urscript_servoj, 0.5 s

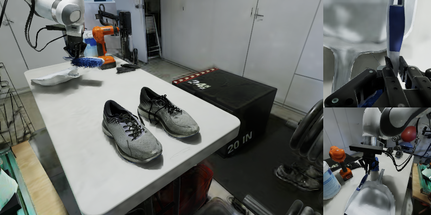R joints 20 27 22 -97 9 130 106, 509 486 113, -9 31 -95, 96 29 0, 16. Camera 145 -606 436, 57 63 -53, 73 -68 -3
servoj([0.3496, 0.4782, 0.3824, -1.6853, 0.1631, 2.2607, 1.8447])
rq_move(210)

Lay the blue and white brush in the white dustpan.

servoj([0.4592, 0.5253, 0.3898, -1.6164, 0.1065, 2.2231, 1.8903])
rq_move(254)
